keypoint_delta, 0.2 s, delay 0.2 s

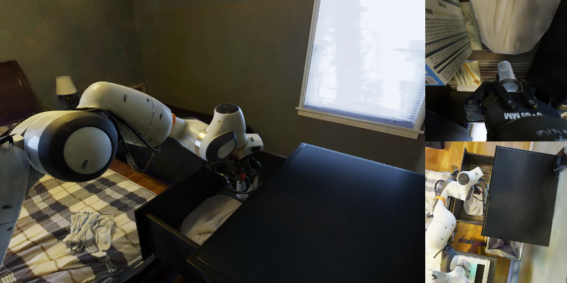R 108 551 776, 20 95 26, -78 0 62, 45. Camera 438, 0 44 90, 100 1 0

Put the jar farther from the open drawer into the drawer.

R501525501472500527536500476
